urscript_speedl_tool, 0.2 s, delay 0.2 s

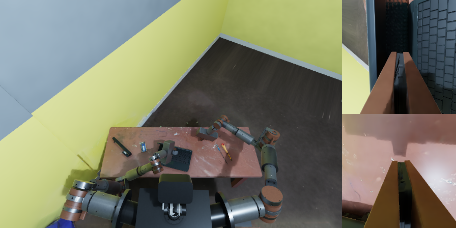R 257 1325 672, -22 97 13, 95 25 -21, 0. L 31 1222 537, 44 74 51, -20 63 -75, 0. Camera 1384, 1 82 57, 100 -1 0

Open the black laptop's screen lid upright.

speedl(in_tool([0.006, 0.005, -0.022, 0.00, 0.00, 0.00]), a=5) # right
rq_move(147) # right
speedl(in_tool([-0.009, -0.055, 0.025, 0.00, -0.01, 0.00]), a=5) # left
rq_move(255) # left
